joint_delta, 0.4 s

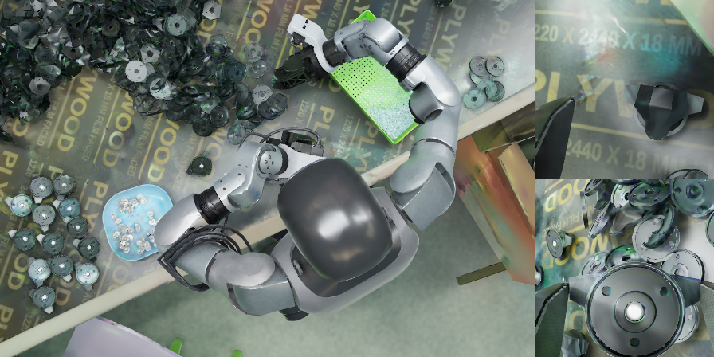R joints -52 -47 24 18 66 61 41, 306 -84 103, 20 81 -55, 47 -57 -67, 60. L joints -60 39 -65 -34 -2 40 -64, 136 -43 86, -28 -51 -81, -73 66 -17, 74. Camera 83 85 1195, 6 -4 -100, -51 -86 1

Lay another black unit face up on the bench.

R451534534426343552305489 L382327344620560619436501
